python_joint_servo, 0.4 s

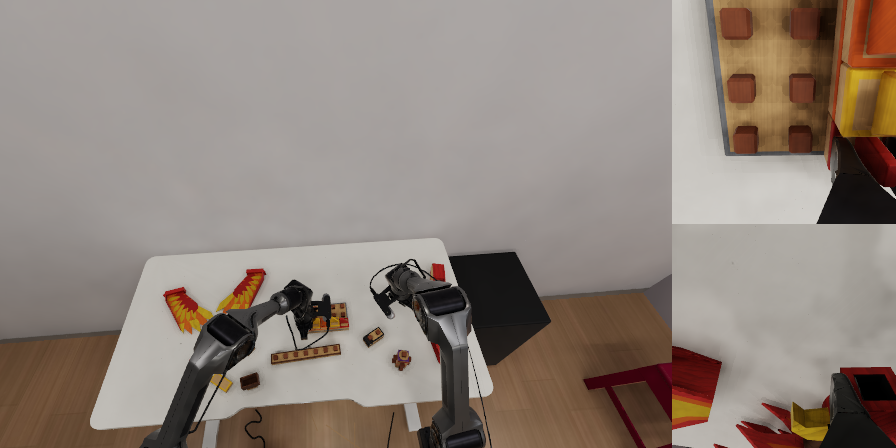R joints 7 124 -71 -25 32 -91, 410 -305 78, 18 -22 -96, 88 47 6, 27. L joints -38 141 -98 2 51 49, 358 24 44, -1 1 -100, -100 -1 1, 22. Camera -61 -56 1073, 63 -4 -77, -8 -100 -1
right.servo_j([0.122, 2.171, -1.235, -0.428, 0.555, -1.585])
right.gripper.move(0.027)
left.servo_j([-0.659, 2.457, -1.714, 0.029, 0.887, 0.863])
left.gripper.move(0.022)

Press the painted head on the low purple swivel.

right.servo_j([0.148, 1.900, -0.998, -0.593, 0.342, -1.640])
right.gripper.move(0.000)
left.servo_j([-0.652, 2.293, -1.670, -0.080, 0.980, 0.826])
